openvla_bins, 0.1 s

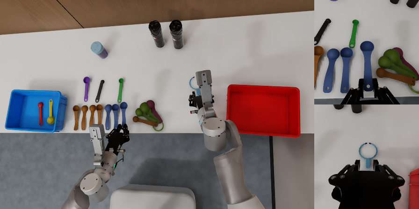R 158 -42 811, 0 -49 87, 98 -18 -10, 29. L -136 88 840, 20 -65 74, 95 -6 -31, 17. Camera 861, -17 -18 -97

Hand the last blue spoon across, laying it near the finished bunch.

128 128 128 128 129 127 100 127 128 130 129 122 129 0
